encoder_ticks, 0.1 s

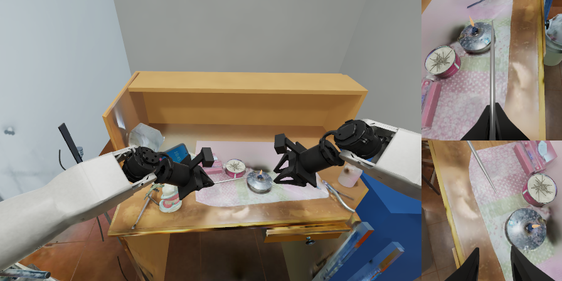R joints -58 -61 61 115 -37 -48 42, 550 -126 151, 26 56 -79, 96 -25 14, 31. L joints 52 57 -63 -113 41 32 32, 551 63 117, 28 -74 -62, -96 -22 -17, 5. Torso joints -438. Base. Camera 155 61 577, 79 0 -61, 0 -100 0
1392,1352,2741,3356,1630,1506,2522,31,2638,2701,1334,759,2513,2413,2410,5,-438,0,0,2048

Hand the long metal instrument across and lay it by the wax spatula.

1410,1317,2727,3377,1569,1489,2453,32,2602,2742,1364,723,2558,2422,2352,0,-438,0,0,2048
